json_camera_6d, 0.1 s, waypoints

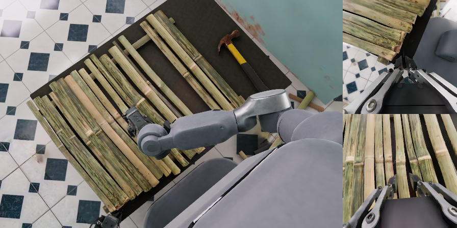R -148 27 1157, -31 -17 93, 77 -62 15, 37. L -193 375 1089, 25 -26 93, 88 46 -11, 12. Camera 1157, 0 -24 -97
{"right": {"position": [-0.148, 0.027, 1.157], "rotation": [-0.550, -0.769, -0.325, 0.773, -0.616, 0.149], "gripper": 0.037}, "left": {"position": [-0.193, 0.375, 1.089], "rotation": [0.401, -0.851, -0.340, 0.882, 0.459, -0.110], "gripper": 0.012}}

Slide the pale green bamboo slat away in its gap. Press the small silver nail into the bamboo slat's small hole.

{"right": {"position": [-0.148, 0.028, 1.156], "rotation": [-0.550, -0.770, -0.324, 0.773, -0.616, 0.151], "gripper": 0.036}, "left": {"position": [-0.193, 0.378, 1.092], "rotation": [0.406, -0.853, -0.329, 0.877, 0.464, -0.121], "gripper": 0.011}}
